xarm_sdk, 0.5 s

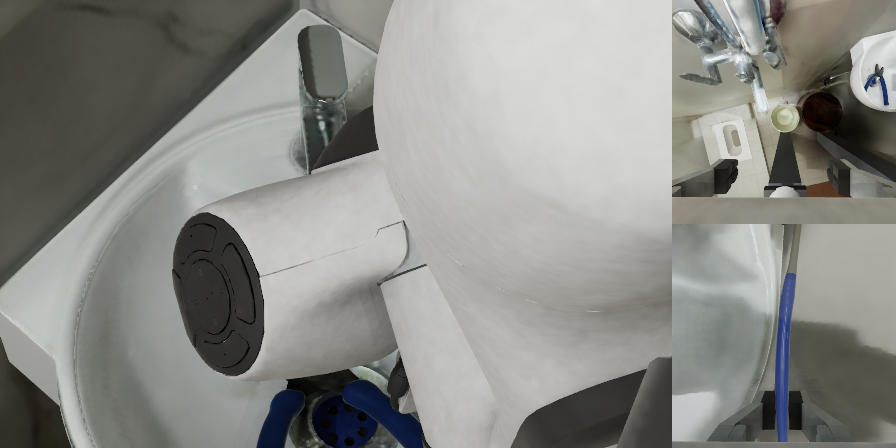R 474 -344 31, -6 -83 -55, 19 -55 82, 10. L 324 254 315, -1 2 -100, -3 -100 -2, 78. Camera 207 70 771, 40 -35 -85, -64 -77 1
right.set_servo_cartesian([474.1, -343.9, 31.4, 123.9, 10.8, 3.2])
right.set_gripper_position(104)
left.set_servo_cartesian([324.1, 253.9, 314.8, -178.9, 0.8, -1.9])
left.set_gripper_position(850)

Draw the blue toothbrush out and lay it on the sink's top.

right.set_servo_cartesian([488.3, -351.2, 21.7, 119.3, 8.8, 3.1])
right.set_gripper_position(0)
